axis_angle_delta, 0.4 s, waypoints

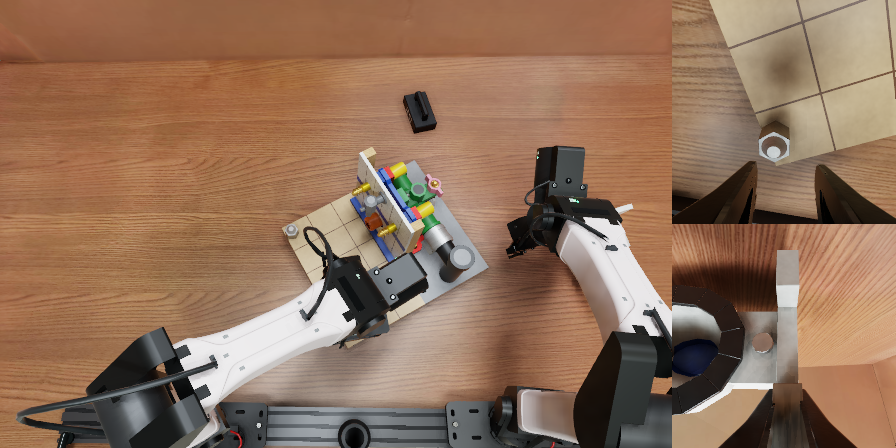R 317 -379 127, 25 -62 -74, 96 26 10, 14. L 155 10 95, 5 1 -100, 17 -99 0, 34. Camera 25 33 888, 36 0 -93, 0 -100 0

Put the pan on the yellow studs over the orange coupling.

right position: -1.7 6.0 11.7; rotation: 0.57 -0.76 -0.29 28.0; gripper: 0.0
left position: 0.0 0.0 0.0; rotation: -0.69 -0.65 -0.32 0.1; gripper: 3.5
